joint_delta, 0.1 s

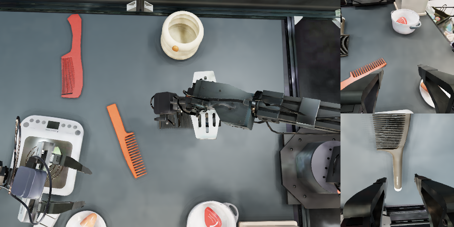R joints -20 11 20 -8 73 -16, 136 -178 64, 2 -26 -96, 100 1 1, 39. L joints -2 -21 66 23 -21 -18, -37 113 144, -17 -90 -39, -98 16 6, 54. Camera 4 -2 854, 16 -9 -98, -1 -100 9

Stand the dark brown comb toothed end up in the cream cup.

R496513499497502506501
